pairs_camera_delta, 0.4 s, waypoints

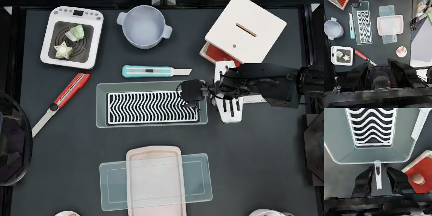R 164 -23 694, 1 16 99, -7 -98 16, 32. L -247 45 414, 41 15 90, 2 99 -17, 54. Camera 697, -1 -16 -99

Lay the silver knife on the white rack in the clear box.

R: position x=+1 y=+1 z=+1 rotation rx=-0.5 ry=+0.4 rz=-0.9 grip=-7 | L: position x=-1 y=+0 z=+0 rotation rx=+0.1 ry=-0.1 rz=+0.1
